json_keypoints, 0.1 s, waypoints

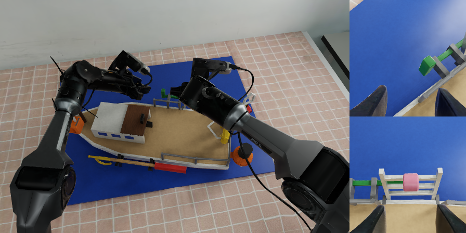R 446 -128 188, 57 -20 -80, -33 -94 0, 39. L 530 28 158, 30 -64 -71, -86 -50 9, 39. Camera 14 24 779, 53 -10 -84, -19 -98 0
{"right": {"points": [377.4, -104.0, 283.5, 455.6, -99.7, 187.9, 436.0, -155.5, 187.6]}, "left": {"points": [493.7, 104.6, 242.7, 504.6, 12.9, 160.7, 555.2, 42.4, 155.5]}}

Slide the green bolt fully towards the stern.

{"done": true}
